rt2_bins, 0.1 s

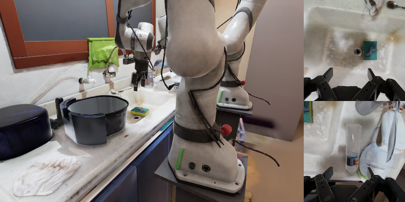R 366 -358 174, -5 -32 -94, 28 -91 30, 88. L 433 -36 100, 15 1 -99, 12 -99 1, 88. Camera -123 747 384, 48 -80 -35, -86 -51 -1

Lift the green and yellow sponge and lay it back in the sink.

0 128 127 123 128 128 128 0 130 122 121 128 129 129 0
